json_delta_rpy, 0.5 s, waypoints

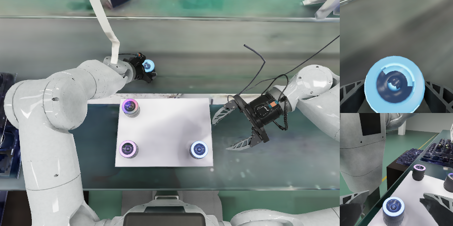R 251 -161 268, -47 81 -34, 86 50 0, 78. L 583 90 24, 50 -41 -77, -64 -77 0, 65. Camera 150 -7 847, 27 0 -96, 1 -100 0

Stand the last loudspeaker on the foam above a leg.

{"right": {"position": {"x": 0.0, "y": 0.0, "z": -0.1}, "grip": 1.00}, "left": {"position": {"x": 1.3, "y": -0.1, "z": 3.4}, "rotation": {"roll": 0.0, "pitch": -0.1, "yaw": 0.0}, "grip": 0.22}}
